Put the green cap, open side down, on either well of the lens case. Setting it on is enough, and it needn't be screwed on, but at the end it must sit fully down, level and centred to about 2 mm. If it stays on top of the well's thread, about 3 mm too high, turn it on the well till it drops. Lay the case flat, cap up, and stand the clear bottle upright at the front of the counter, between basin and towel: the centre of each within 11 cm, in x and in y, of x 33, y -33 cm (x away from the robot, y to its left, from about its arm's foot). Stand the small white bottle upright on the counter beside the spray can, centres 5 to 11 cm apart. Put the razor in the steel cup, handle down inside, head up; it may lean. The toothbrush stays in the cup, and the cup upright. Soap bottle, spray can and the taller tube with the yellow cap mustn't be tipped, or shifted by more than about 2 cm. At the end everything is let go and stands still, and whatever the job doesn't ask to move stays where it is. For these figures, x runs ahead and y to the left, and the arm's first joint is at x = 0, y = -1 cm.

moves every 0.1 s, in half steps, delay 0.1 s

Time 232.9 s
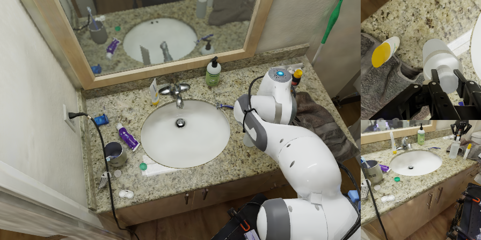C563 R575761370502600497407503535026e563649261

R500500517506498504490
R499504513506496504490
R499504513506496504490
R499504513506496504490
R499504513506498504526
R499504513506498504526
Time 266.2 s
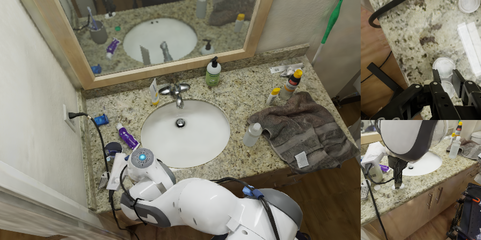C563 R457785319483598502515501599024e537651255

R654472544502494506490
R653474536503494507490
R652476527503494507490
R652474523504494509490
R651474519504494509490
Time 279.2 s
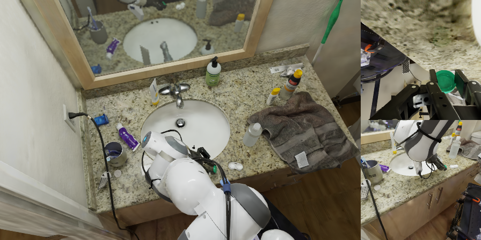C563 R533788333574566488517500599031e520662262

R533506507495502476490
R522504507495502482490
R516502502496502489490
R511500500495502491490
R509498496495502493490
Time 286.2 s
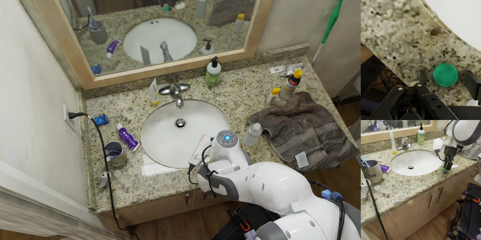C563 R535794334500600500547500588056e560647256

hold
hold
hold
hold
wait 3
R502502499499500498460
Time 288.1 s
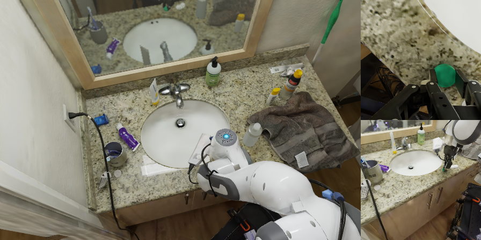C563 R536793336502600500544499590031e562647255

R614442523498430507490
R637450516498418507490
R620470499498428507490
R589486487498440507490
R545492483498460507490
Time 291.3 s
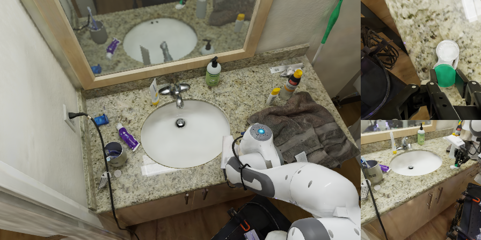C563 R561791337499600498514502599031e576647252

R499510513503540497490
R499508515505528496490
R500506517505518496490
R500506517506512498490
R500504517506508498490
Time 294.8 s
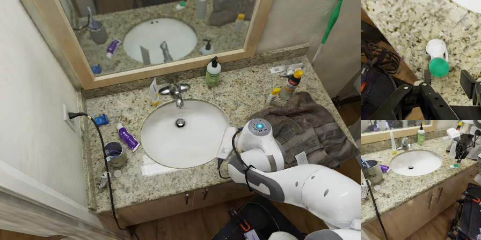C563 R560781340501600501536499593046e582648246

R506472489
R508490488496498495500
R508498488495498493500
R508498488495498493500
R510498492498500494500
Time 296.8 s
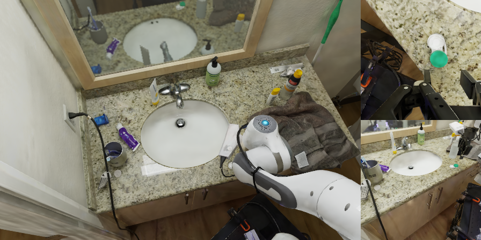C563 R561776338500600500537500593046e588649240

hold
hold
hold
hold
hold
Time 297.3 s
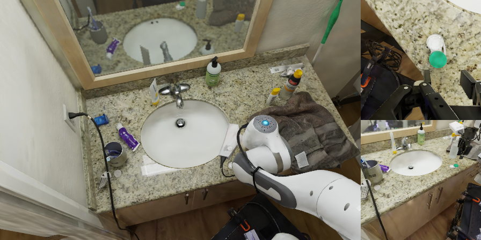C563 R561776338500600501536500593046e587649240

hold
hold
hold
hold
hold
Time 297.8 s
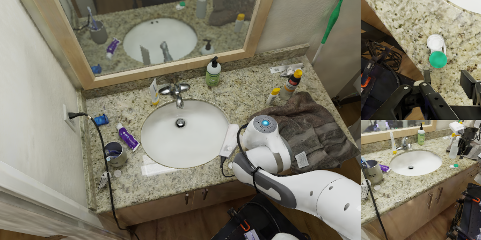C563 R561776338500600500536500593046e587649240

hold
hold
hold
hold
hold
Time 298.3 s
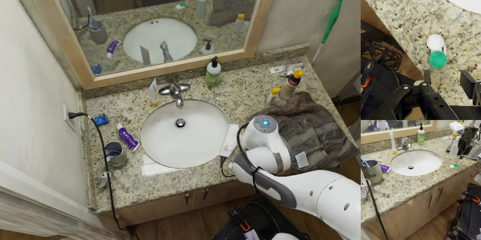C563 R561776338500600500536500593046e587649240

done
